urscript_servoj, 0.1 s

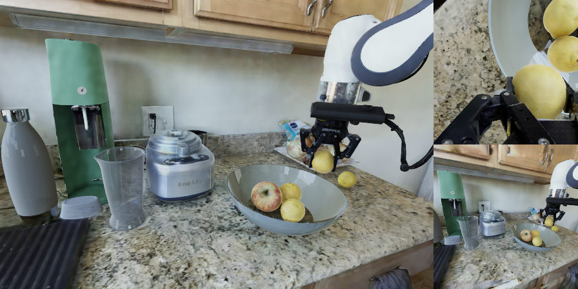R joints 15 -1 6 -135 -2 136 65, 469 175 149, 1 -2 -100, 68 74 -1, 51. Camera 97 650 370, 87 -38 -32, -39 -92 5
servoj([0.2601, -0.0114, 0.1070, -2.3646, -0.0349, 2.3797, 1.1282])
rq_move(108)

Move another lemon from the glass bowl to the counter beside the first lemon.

servoj([0.2235, -0.0882, 0.0614, -2.4294, 0.0105, 2.3684, 0.9768])
rq_move(222)
